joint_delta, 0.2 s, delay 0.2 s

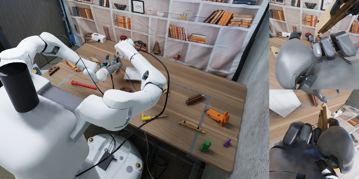R joints 9 -18 -68 -90 52 -55 -32, 680 134 253, 14 70 -70, -82 48 32, 33, tips -61 -143 232, -61 -190 232, -28 -136 138, -7 -141 132, 7 -152 120. L joints -25 37 126 -103 115 -16 -63, 648 210 183, 70 55 45, 71 -62 -34, 31, tips -65 147 220, -65 187 221, -32 148 126, -15 158 120, 5 162 111. Camera -231 -439 965, 60 31 -73, 46 -89 0

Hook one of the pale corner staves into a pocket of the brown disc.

R538389424468423574633467t500500500i500500500 L509535427461441515523519t496492501i496509501
